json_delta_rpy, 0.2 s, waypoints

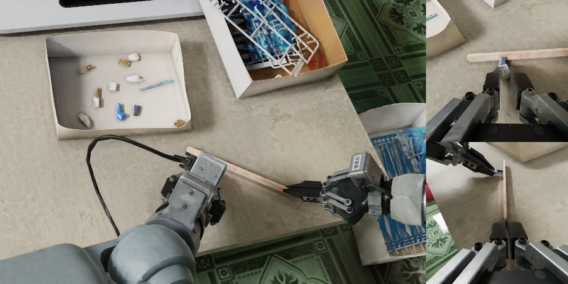R 416 -174 15, 35 79 -50, 91 -41 0, 4. L 447 -46 14, 70 -44 -56, -53 -85 1, 13. Camera 3 199 855, 50 -26 -83, -13 -97 22

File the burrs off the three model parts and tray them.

{"right": {"position": {"x": -0.1, "y": 0.0, "z": -0.1}, "rotation": {"roll": 0.1, "pitch": 0.0, "yaw": 0.0}, "grip": 0.00}, "left": {"position": {"x": -10.2, "y": 5.7, "z": 16.9}, "rotation": {"roll": 0.6, "pitch": 0.3, "yaw": 0.6}, "grip": 0.00}}
